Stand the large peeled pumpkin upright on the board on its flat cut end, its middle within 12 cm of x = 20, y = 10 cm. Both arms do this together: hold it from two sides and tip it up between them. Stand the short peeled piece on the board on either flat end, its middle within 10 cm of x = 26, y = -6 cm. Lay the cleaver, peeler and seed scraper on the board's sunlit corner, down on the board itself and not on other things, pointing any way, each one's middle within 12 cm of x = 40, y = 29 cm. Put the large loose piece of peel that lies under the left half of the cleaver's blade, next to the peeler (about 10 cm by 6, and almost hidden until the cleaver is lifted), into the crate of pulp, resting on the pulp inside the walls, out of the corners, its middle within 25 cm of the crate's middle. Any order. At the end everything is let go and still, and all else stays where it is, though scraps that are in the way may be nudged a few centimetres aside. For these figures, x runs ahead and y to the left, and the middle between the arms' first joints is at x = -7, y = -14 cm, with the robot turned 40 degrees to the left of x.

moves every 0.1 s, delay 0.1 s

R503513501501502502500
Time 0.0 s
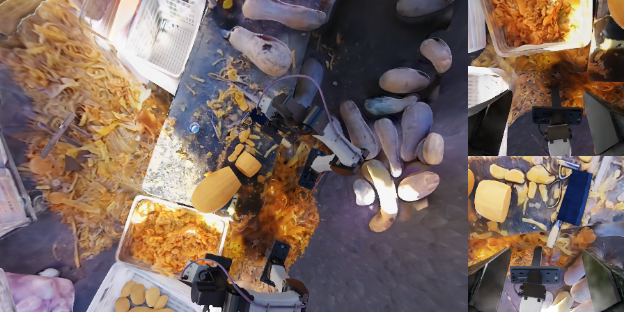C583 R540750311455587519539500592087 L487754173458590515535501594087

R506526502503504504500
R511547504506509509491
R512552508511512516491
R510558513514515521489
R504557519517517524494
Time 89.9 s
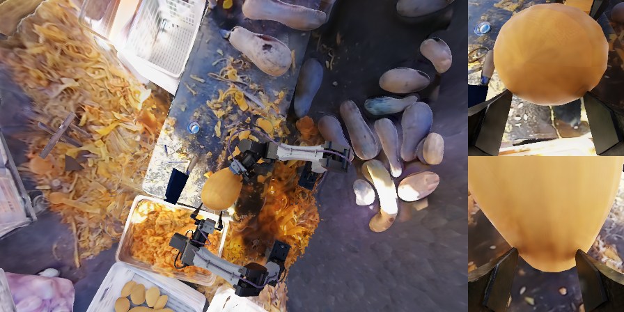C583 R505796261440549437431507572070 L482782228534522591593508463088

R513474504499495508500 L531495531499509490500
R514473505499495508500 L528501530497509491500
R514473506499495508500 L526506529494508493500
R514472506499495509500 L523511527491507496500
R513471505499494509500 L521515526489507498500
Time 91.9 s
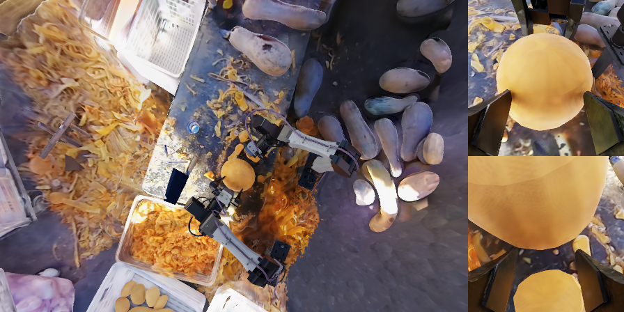C583 R518790280434543438432503573071 L503771251555521581583498445088

R525481511501505501500 L473505480493497506500
R518486501 L484524486490499501500
R511493494 L494537494489500499500
R508495493 L493537499490501500500
R507495494 L491534500491500501500
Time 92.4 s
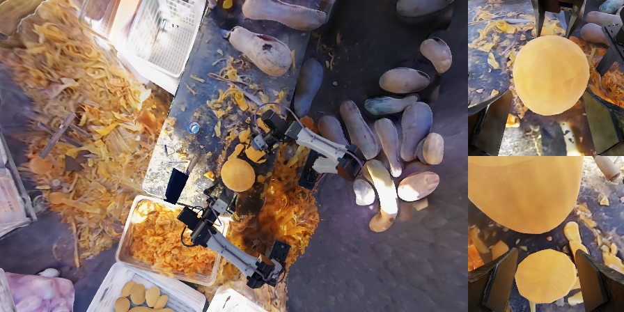C583 R522787285431543443437502578071 L498764246551522583585502447088

R507494494 L491534501491500501500
R506494495 L491531501491500502500
R504495496 L493523500493500502500
R502498498 L496513499496500503500
L498505499
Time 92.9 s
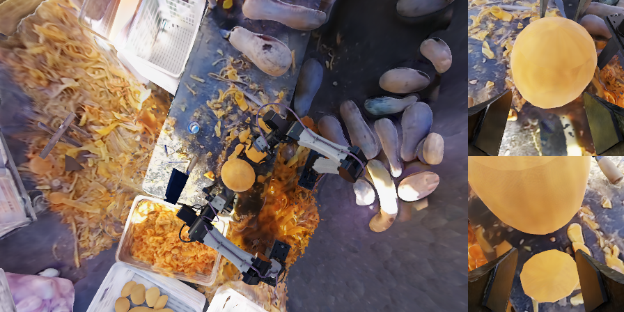C583 R524785283431542441435501576071 L496772246551528581585499447088

hold
hold
hold
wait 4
R513496511 L494494491497492498500
R527491522 L487488481494484497500
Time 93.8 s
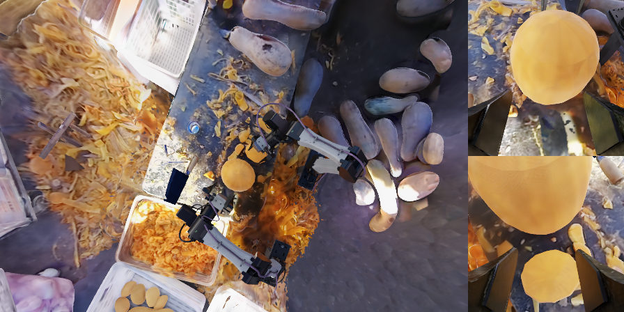C583 R525785284431542441435501576071 L495773246551529581585497447088

R525494525500506498500 L480479463490472497500
R519502517499509496500 L473465451488463499500
R514515514497519493500 L478465440486456499500
R514519523497529492500 L485473436485454498500
R512522536499540491500 L493485432484453496500
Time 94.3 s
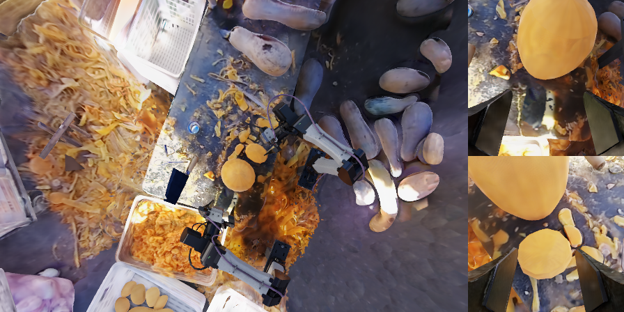C583 R533784292423544453449503586071 L495767226519542589598484487088

R507521547500545491500 L495489429483452495500
R506522552501549491500 L497492426482452494500
R506521557501551491500 L500493424482452494500
R507520559502553492500 L506497421481452492500
R508518561503554493500 L511500418481451490500
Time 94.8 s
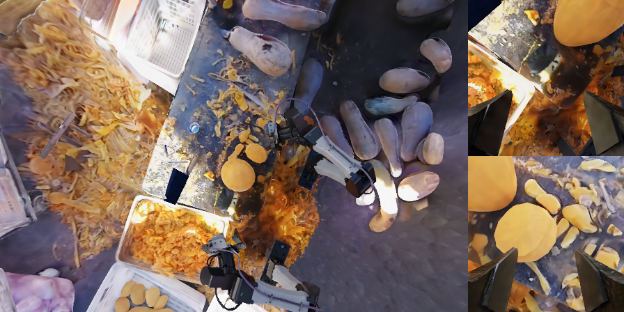C583 R536792306416555495499507600071 L497762199473560575587483545088

R511524564503554493500 L514501416481451490500
R513529566504553494500 L515500415481451490500
R513534563504544496500 L516497416481453491500
R513537556505535497500 L516493418481454493500
R508522542506524500500 L515491431483461495500
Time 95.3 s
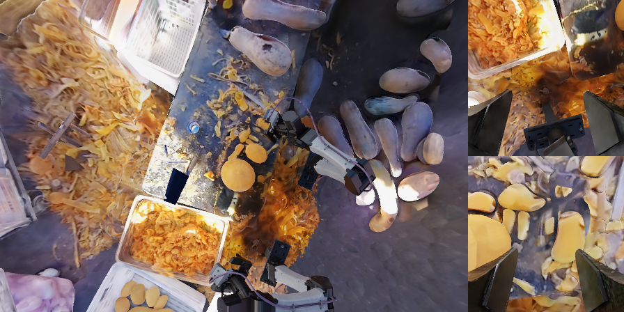C583 R540806322432565533547504588071 L502763169449578536545489589088

R504506531508516503500 L514491443486468496500
R500495523508511504500 L510491464490479499500
R501496518506509503500 L506491478493487501500
R502499514505508502500 L503491488495492503500
R503500513504507501500 L501490491496494504500
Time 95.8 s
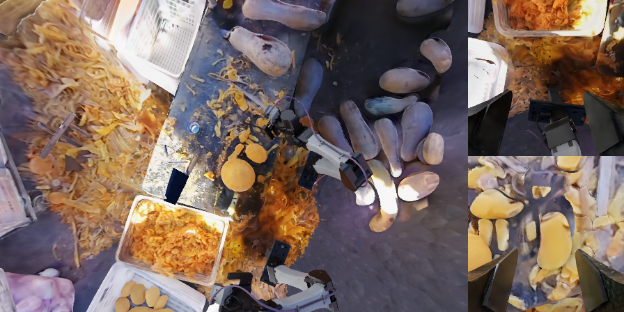C583 R541807328434563541555502584071 L506763157449585516523496597088

R502500511504506501500 L500489492497495505500
R501500508503504501500 L499489493497495505500
R500500505502502501500 L499490494498496505500
R500500502 L499493495498497503500
L498496497
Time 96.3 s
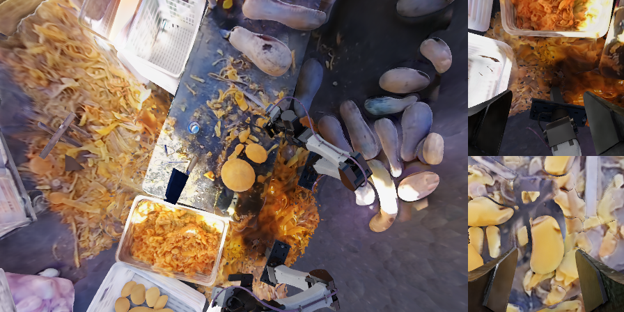C583 R541807330436561547559500581071 L507761156446583511519499598088

L498498498
L498500500
L498501500
L498501500
L498501500
L498501500
L498501500
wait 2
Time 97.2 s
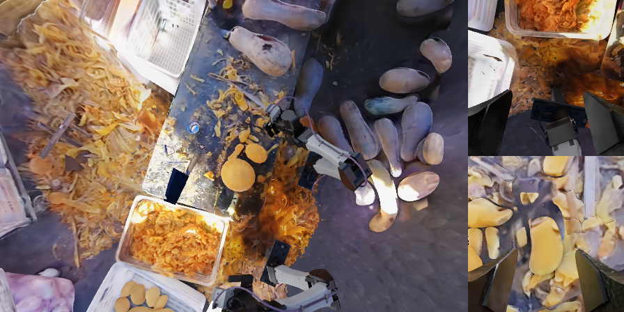C583 R541807330436561547559500580071 L506760155446583510518500598088

hold
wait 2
R501512499
R501523498
R500530499
R498527502
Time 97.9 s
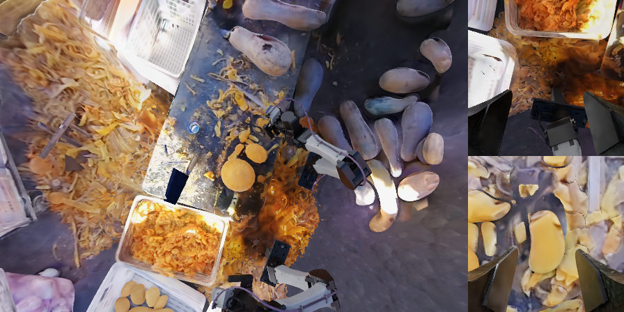C583 R543815328438565545559501580071 L506761155446583510518500598088

R494515506504500503500
R492506508505500504500
R492502509505500504500
R493503508505500504500
R494503506504500503500
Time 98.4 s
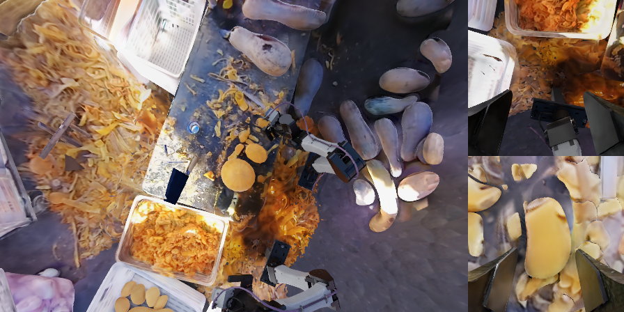C583 R543823329438564545559501580071 L506760155446583510518500598088

R495502505503500503500
R497501503502499501460
R498501501501500500460
R499501500501500500460
R500501500500500500460
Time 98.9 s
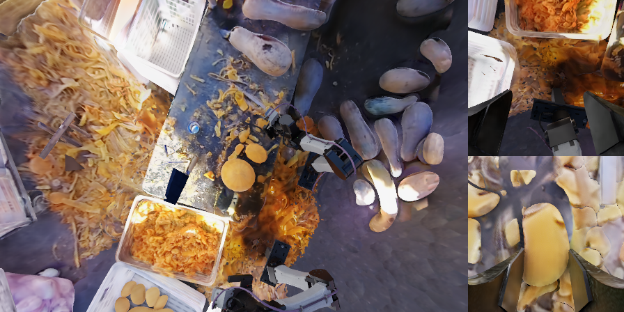C583 R542823330436561547559501580051 L506760155445583510518500598088

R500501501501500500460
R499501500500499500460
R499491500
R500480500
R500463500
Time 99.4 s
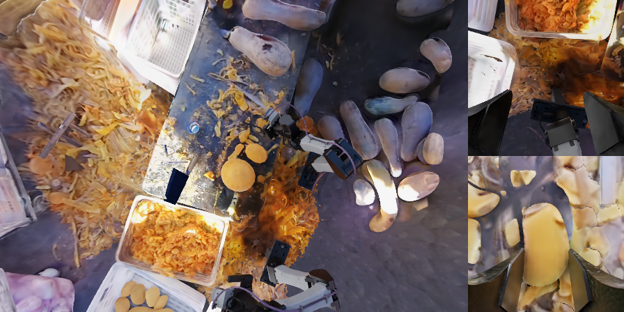C583 R542823329437562546559501580051 L506760155445583510518500598088

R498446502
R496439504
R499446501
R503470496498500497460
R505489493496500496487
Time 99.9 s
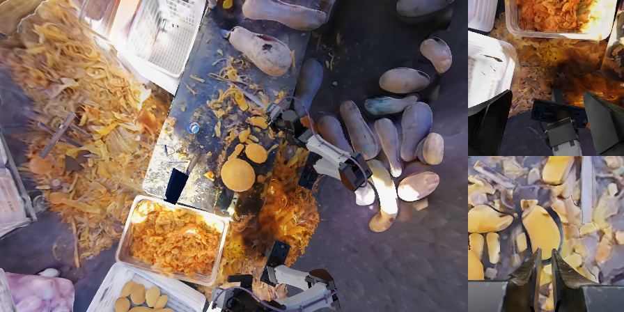C583 R541803331435558549559500580009 L506760155445583510518500598088

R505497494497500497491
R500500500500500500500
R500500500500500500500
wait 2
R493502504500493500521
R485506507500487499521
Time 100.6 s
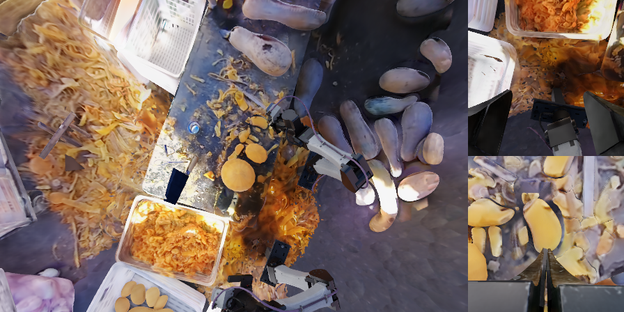C583 R542806330436562546559500581004 L506760155445583510518500598088

R478506510500481499538
R470497513502477502522
R465488517504475505533
R464489516504473506521
R471498511504478505519
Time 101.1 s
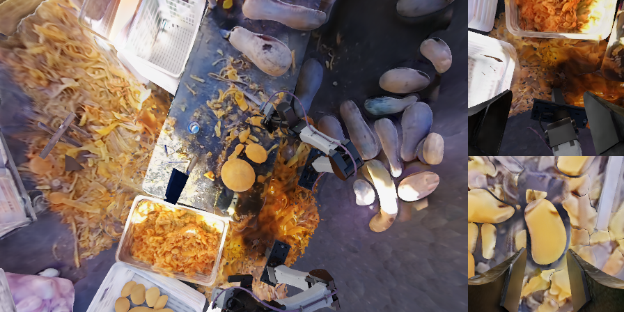C583 R536813334432568529541502591062 L506760155445583510518500598088

R477506506504482505506
R484508503503488505500
R487508504503492505500
R490507503503494505500
R493508501502495504500
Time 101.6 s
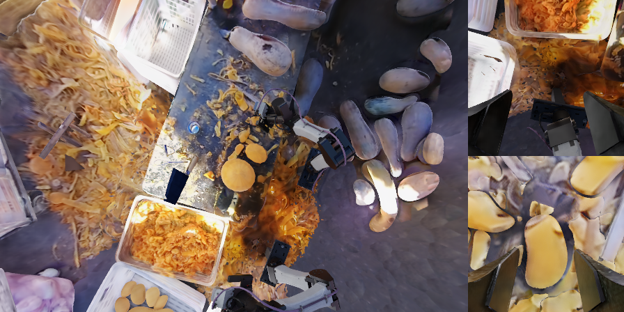C583 R531819335428566521530501596067 L506760155445583510518500598088

R495509499501496503500
R495509499501497503500
R496506499501497503500
R496504499501497503500
R496501499500497502500
